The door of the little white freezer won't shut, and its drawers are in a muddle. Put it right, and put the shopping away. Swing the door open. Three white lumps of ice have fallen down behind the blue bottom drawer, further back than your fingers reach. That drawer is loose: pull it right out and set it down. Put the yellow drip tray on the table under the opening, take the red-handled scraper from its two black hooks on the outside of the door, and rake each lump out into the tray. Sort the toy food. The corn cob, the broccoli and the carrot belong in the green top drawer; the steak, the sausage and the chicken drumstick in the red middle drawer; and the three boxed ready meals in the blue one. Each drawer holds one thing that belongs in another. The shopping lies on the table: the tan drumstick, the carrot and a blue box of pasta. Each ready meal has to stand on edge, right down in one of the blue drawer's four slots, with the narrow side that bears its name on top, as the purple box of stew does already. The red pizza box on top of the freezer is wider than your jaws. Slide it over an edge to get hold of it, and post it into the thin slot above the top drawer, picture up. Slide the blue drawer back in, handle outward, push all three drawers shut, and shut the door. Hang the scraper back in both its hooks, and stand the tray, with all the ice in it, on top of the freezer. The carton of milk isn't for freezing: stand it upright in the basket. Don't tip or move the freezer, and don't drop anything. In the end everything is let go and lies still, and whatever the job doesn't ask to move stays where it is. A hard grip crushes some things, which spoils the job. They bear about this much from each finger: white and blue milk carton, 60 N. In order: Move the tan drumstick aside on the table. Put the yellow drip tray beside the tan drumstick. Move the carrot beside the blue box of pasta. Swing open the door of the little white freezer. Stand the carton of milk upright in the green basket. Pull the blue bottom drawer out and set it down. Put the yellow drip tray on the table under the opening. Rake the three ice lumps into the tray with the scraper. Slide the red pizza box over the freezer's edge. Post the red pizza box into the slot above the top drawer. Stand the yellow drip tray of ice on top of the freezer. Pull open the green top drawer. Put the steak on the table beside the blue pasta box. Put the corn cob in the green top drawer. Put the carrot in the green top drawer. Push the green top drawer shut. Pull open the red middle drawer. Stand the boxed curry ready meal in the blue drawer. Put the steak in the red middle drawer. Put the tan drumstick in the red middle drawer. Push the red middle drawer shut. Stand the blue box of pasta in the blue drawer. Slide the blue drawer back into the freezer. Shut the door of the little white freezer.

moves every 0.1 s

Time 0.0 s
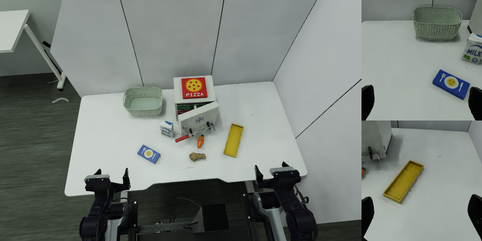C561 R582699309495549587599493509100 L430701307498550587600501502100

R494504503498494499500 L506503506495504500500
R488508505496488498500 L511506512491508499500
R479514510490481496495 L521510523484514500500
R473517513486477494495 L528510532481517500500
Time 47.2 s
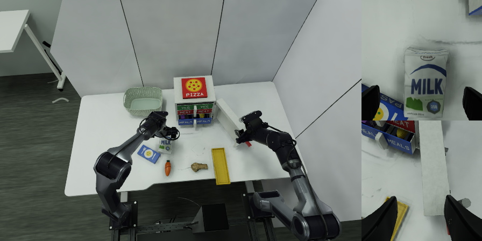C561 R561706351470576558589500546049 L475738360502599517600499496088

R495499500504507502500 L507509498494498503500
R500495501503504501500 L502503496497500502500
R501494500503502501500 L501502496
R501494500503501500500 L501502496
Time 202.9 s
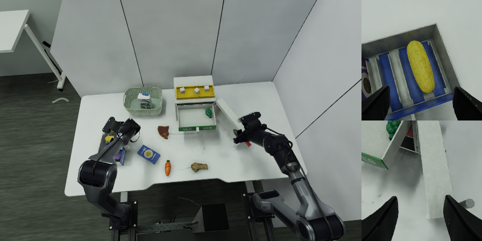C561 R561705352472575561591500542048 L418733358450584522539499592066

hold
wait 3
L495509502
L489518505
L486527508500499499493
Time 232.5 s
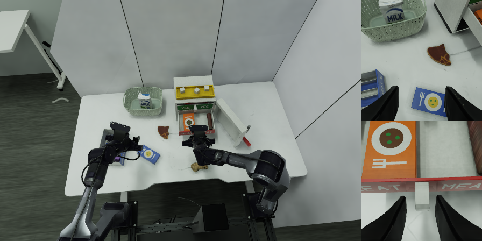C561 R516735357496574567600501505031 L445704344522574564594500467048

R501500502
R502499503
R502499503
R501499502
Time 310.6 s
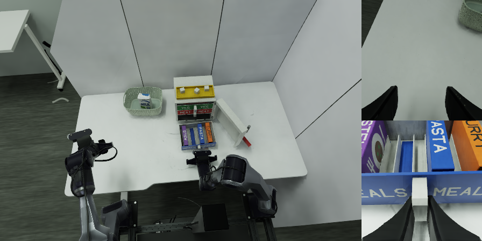C561 R519754349491548587599500511012 L410699332482581556595500530050

R497486516507499501490
R497487515507498501490
R497487512506498501490
R496487509506498501490
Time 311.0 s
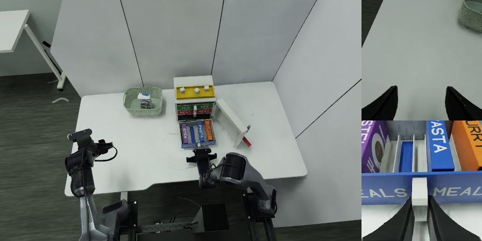C561 R519754352490547588599500511012 L410699332482581556595500530050

R496487507506499501490
R496487506506499501490
R496487506506499501490
R497487506506499501490
R497487505505499501490
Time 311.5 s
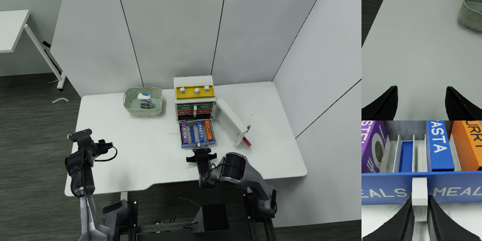C561 R519754352490546588599500511012 L410699332482581556595500530050

R497488505505499501490
R498489504505499501490
R498490503504500501490
R499493502
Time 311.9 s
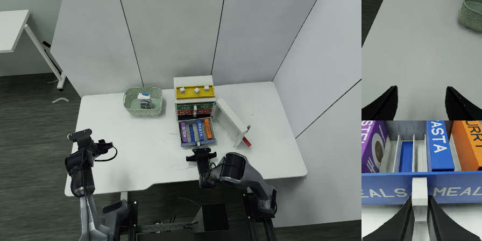C561 R518752353489543590599500512012 L410699332482581556595500530050

R499496501
R499498500
hold
hold
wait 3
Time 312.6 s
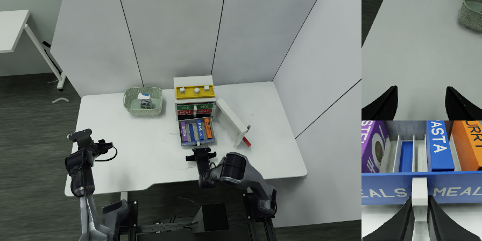C561 R518752353489542590599500512012 L410699332482581556595500530050

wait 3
R500499505
R499498510500499499490
R499500513
R499503513
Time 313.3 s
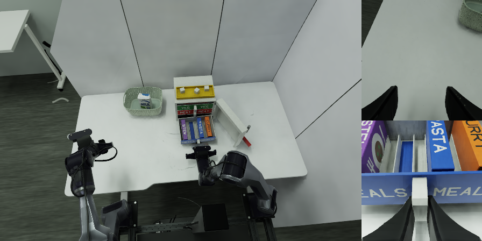C561 R518751356490541590599500511012 L410699332482581556595500530050

R498509508
R498514504
R499513501
R499509500
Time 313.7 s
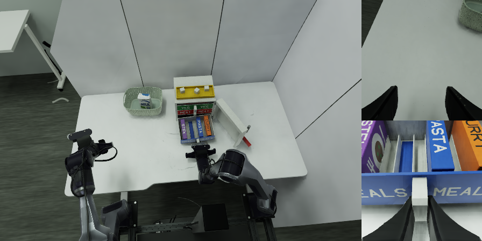C561 R518753358489542590599499512012 L410699332482581556595500530050

R503505501
R507504501
R511504501
R514504500
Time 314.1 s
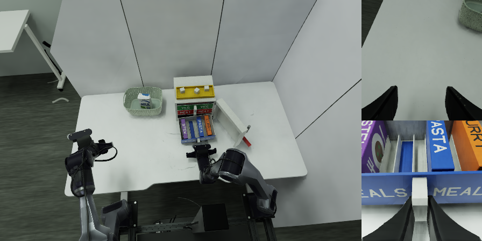C561 R519753358489542590599499513012 L410699332482581556595500530050

R511503500
R508503499
R506501504497501500490
R505499508495502500490
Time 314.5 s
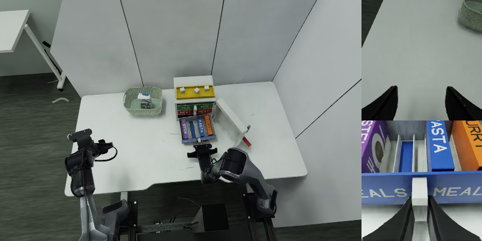C561 R519752359487542590599500514012 L410699332482581556595500530050

R505500507496502500490
R504500508496502499490
R504500508496503500490
R503499508496503500490
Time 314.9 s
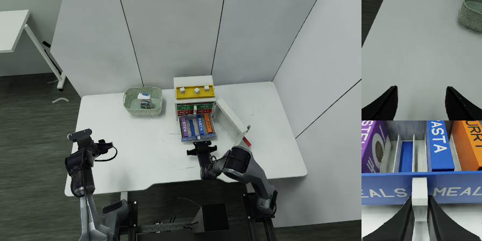C561 R519751361488545588599499514012 L410699332482581556595500530050

R503499508496503500490
R503499508496502500490
R503499509496502500490
R504499507496502500490
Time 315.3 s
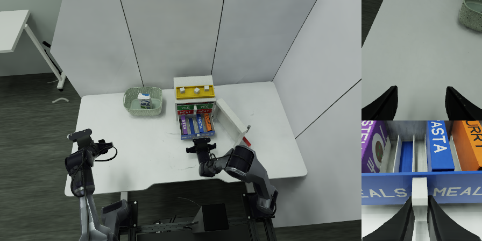C561 R518750363489548587599499513012 L410699332482581556595500530050

R504501505497502500490
R504502503
R504502502
R505502502
